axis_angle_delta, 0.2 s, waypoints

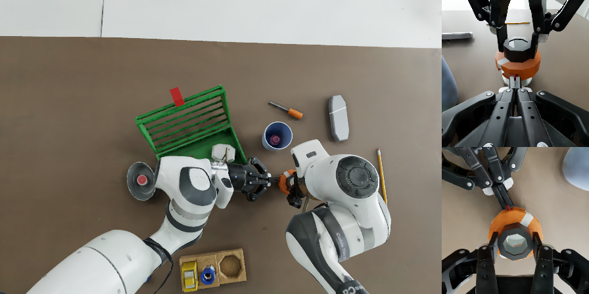R 479 -225 70, 0 2 -100, 92 -39 -1, 46. L 485 -172 39, -3 -91 -42, -100 3 0, 4. Camera 449 0 875, 16 -2 -99, 2 -100 2

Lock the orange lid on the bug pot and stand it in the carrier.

right position: -0.3 0.0 0.0; rotation: -0.63 0.33 -0.70 0.7; gripper: 0.6
left position: 0.0 0.0 0.0; rotation: -0.29 0.94 0.16 0.1; gripper: 0.3
